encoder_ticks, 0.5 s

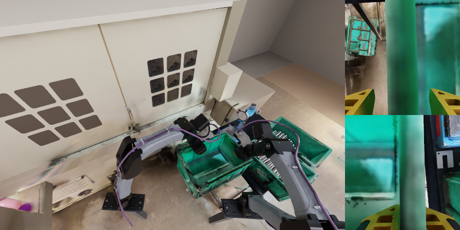R joints 0 61 61 -69 -12 -24, 221 -275 197, 35 21 -91, 45 -89 -4, 10. L joints -54 111 103 -58 9 8, 252 -78 185, 12 -42 -90, -90 -43 8, 50. Camera -123 56 858, 66 3 -75, 5 -100 1
2053,2741,2740,1265,1909,1775,10,1434,3309,3223,1388,2150,2134,50

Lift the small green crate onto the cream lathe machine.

2053,2739,2742,1266,1899,1779,0,1434,3317,3220,1411,2152,2114,43
